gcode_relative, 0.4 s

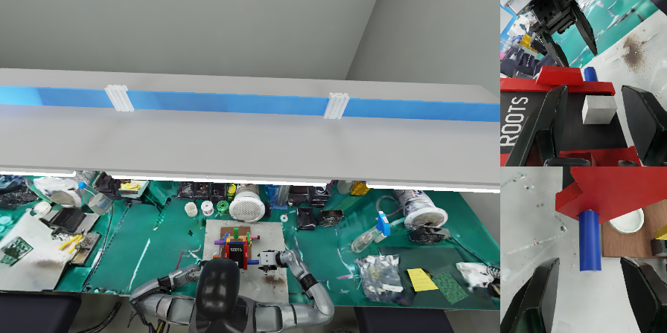R 216 -114 111, 4 72 -69, 99 9 15, 44. L 167 -3 141, 19 -95 -26, -71 5 -70, 41. Camera -48 -66 1090, 64 3 -76, 7 -100 2

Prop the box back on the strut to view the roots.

T1 G91 G1 X0.0 Y0.0 Z0.0 A0.0 B0.0 C0.0 S43.2
T2 G91 G1 X-2.5 Y19.6 Z21.5 A-3.9 B8.7 C-7.6 S42.5
